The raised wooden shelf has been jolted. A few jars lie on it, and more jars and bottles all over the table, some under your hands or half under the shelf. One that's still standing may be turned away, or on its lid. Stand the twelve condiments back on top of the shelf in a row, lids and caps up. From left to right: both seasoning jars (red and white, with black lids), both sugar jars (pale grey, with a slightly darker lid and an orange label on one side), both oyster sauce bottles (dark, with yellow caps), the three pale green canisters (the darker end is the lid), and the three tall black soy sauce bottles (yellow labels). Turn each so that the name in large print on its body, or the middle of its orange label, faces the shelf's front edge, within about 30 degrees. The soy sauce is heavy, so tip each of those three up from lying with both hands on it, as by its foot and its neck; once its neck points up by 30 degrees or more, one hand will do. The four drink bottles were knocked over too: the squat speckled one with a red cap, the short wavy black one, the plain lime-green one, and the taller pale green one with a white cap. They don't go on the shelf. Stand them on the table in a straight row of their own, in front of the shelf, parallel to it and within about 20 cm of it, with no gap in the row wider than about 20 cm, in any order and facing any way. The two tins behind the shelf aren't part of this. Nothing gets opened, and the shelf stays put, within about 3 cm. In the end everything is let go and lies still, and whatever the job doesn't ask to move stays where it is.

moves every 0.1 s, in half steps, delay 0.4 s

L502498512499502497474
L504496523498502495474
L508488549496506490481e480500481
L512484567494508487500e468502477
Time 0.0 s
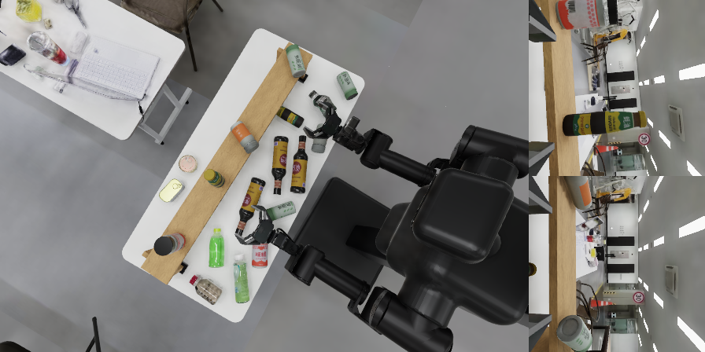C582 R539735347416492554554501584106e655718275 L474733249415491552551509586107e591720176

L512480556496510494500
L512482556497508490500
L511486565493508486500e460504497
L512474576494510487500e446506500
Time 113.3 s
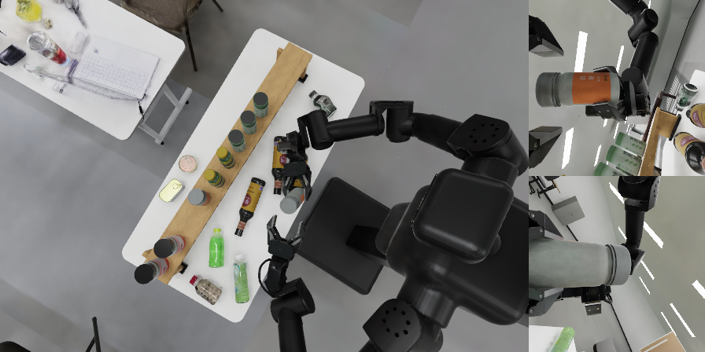C582 R526719261496485401410543497053e611707323 L518712250517481597408532523083e526670137

L508492527495490496500
L504494523
L498494525
L497494525
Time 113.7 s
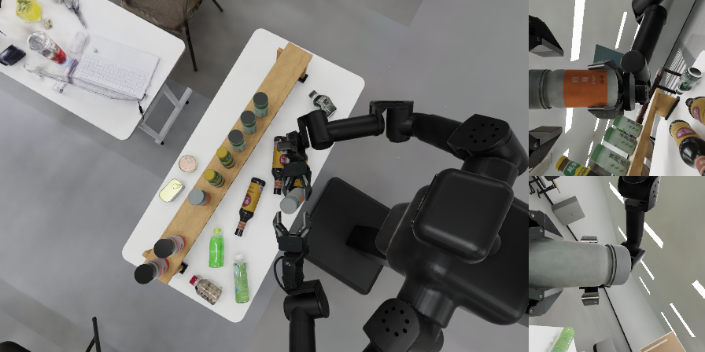C582 R526719261496485401410543497053e611707323 L521710256498489599409541502083e527669135

L497494518500498500500
L496496516
L498496516
L496496516
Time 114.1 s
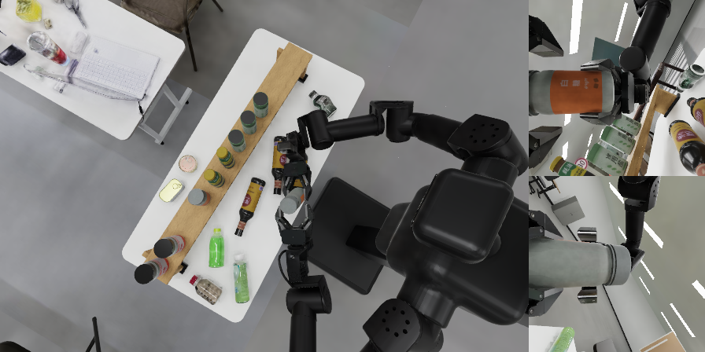C582 R526719261496485401410543497053e611707323 L522710261495491599410543499083e526671137

L497498514
L496498509
L496500505500498500460
L496500500500498500460
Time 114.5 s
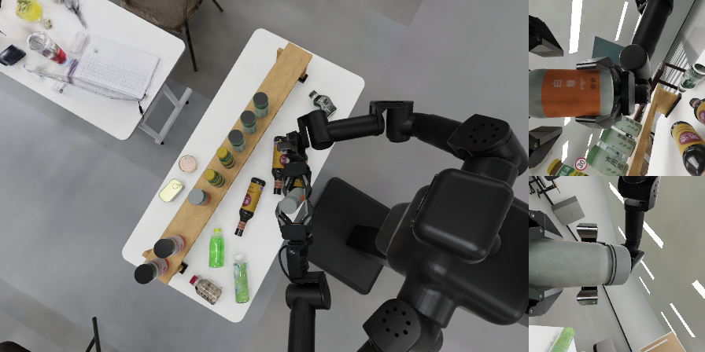C582 R526719261496485401410543497053e611707323 L522709264494491599410543499083e525672138

L496500500500498500462
L498500499500498500480
L498500499500500500481
L498500499500500500481
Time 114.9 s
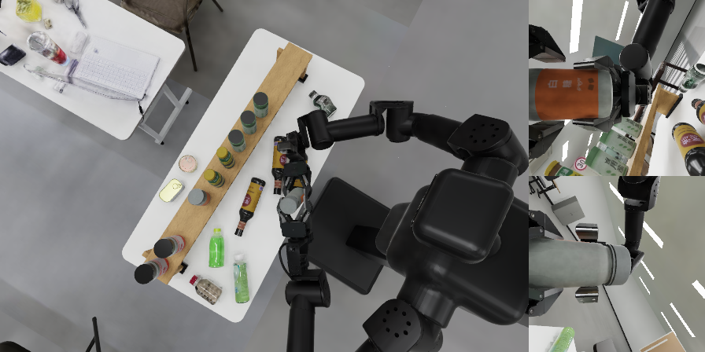C582 R526719261496485401410543497052e611707323 L522709266494491599410543498062e525673139

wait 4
R502500501500500500527 L499500502
R502500501500500500527 L501500503502502501490
R502500501500500500521
R501502503500500500506
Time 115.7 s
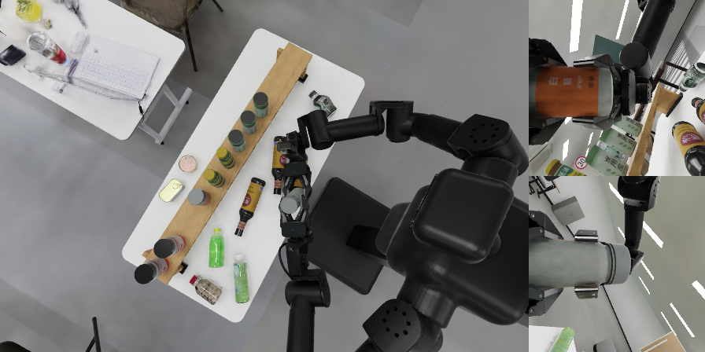C582 R526719261496485401410543497052e611707323 L521709266493491599410543498053e525673139

R500502511
R501504518
R501506541 L488500497499498502490
R501508561 L477502493497496503490
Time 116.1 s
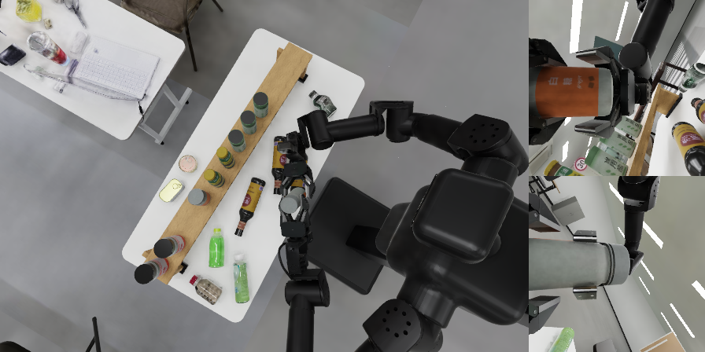C582 R526718260496485401410543497077e611707323 L521709266494491599410543499053e525673140

R501510574 L456504487491490505490
R500512575 L440508482489486506490
R500510560 L447504483491490505490
R499504530 L445506482491490507490
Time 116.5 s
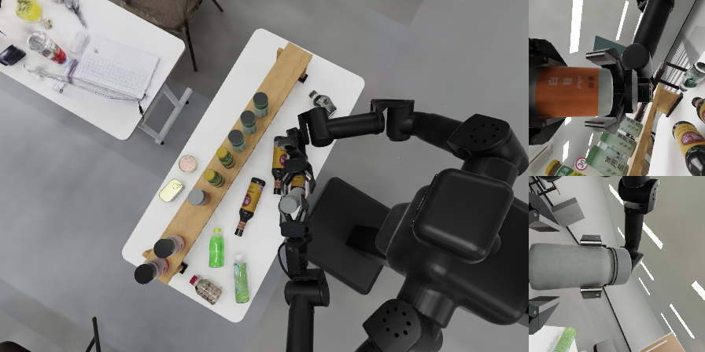C582 R527720266497485401410543496078e611706325 L520709266494491599410543498053e525673139

R499500508 L435508480488486508490
L425508476488484508490
Re497490512 L454502486493490506490
Re497488514 L454504486491490505490
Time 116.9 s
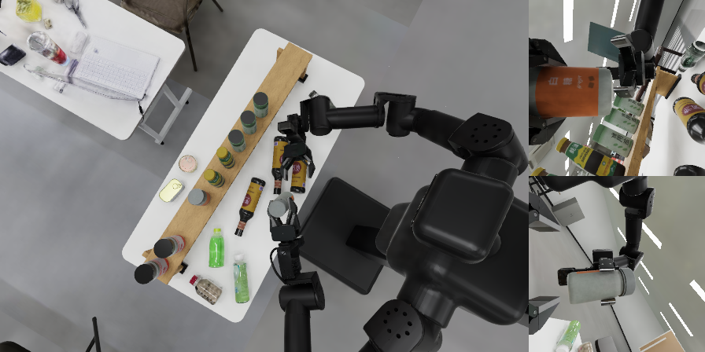C582 R527721278496485401410543497078e611704327 L510711263486497599409539488053e525669137

L440508482489488506490
L425506476488484508490
L454502486493490506490
L454502486491492505490
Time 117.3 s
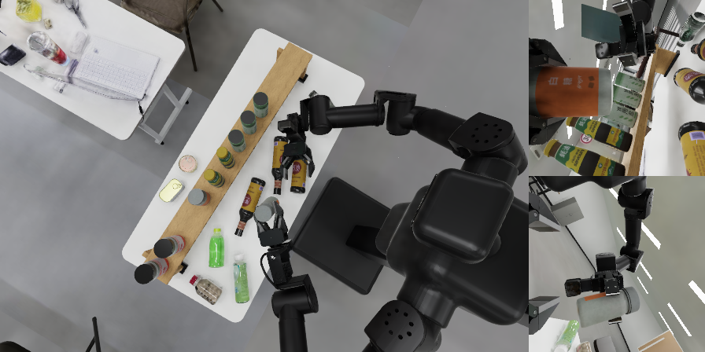C582 R527721279496485401410543497078e611703328 L499712259478503597409534478053e525666136

L438508482489488506490
L424506476488484508490
L454502486493490506490
L454500486493490506490
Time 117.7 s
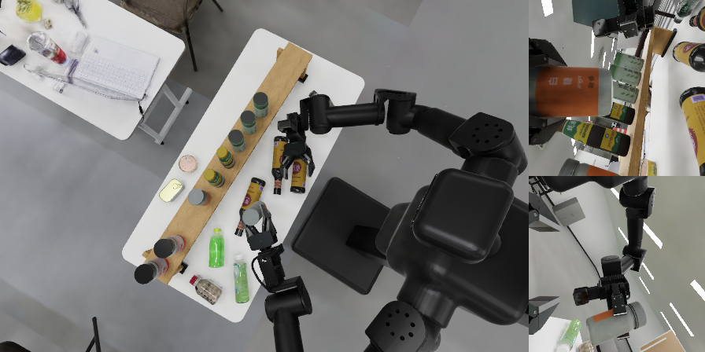C582 R527721279496485401410543497078e610703329 L488714256470509595410529469053e525664135

Re498490510 L439506480489486506490
Re497490512 L425506476488484508490
L454500486493492506490
L454502486491492505490
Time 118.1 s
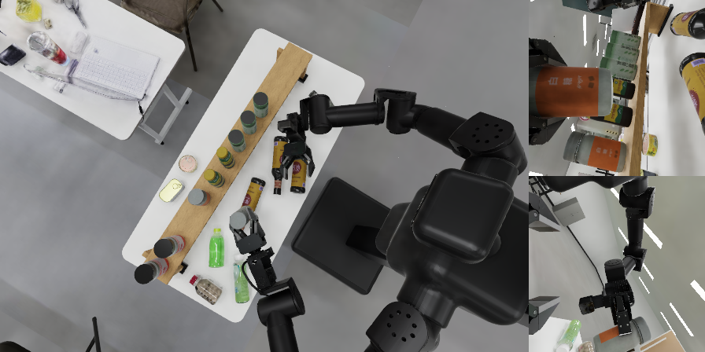C582 R527721279496485401410543497078e610702329 L477716253462514591412523459053e525663135

L438506482489488506490
L425504478488484508490
L455500488493490506490
L454500490493490506490
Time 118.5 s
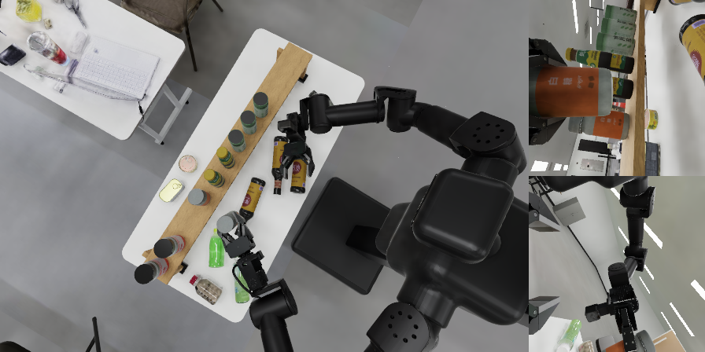C582 R527721279496485401410543497078e610701330 L466717249454519587414516451053e524663136

L439506486491488505490
L429504484491488507490
L428506497491490507490
L426508507493490506490e484530530
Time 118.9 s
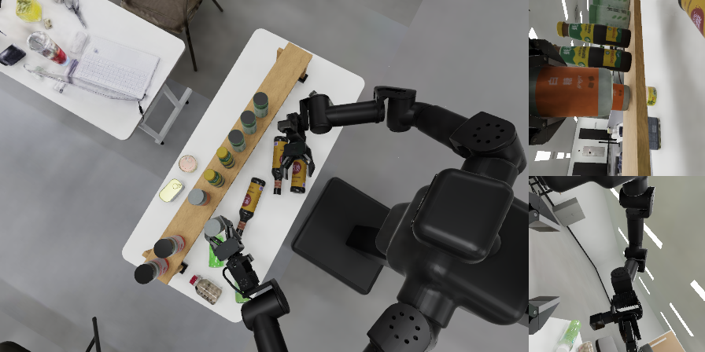C582 R527721279496485401410543497078e610701331 L455719245446523581418509443053e522663138

Re496492509 L438504510496492505490e486530529
Re496490509 L452512511
L461516517
L465514518
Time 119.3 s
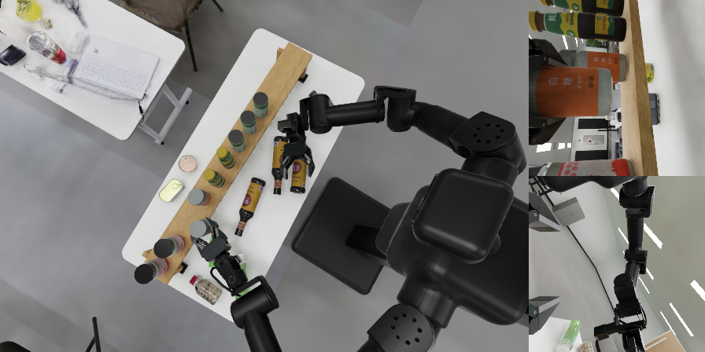C582 R527721279496485401410543497078e610701331 L441721244439526575423502437053e520665142

L471508512
L480510507
L487512506
L491512505
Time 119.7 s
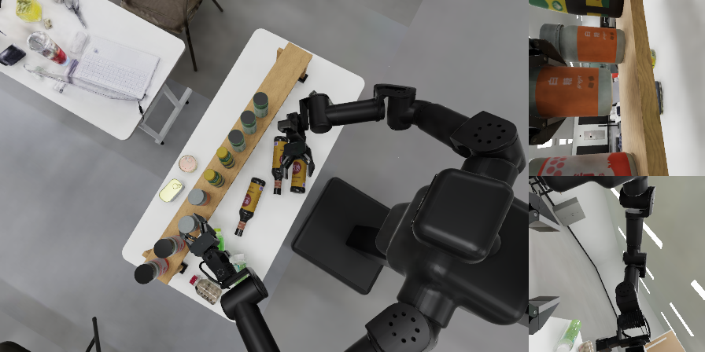C582 R527721279496485401410543497078e610700332 L432724247437526573424501435053e517671148

L493512501
L493514501
L493514501
L495514502
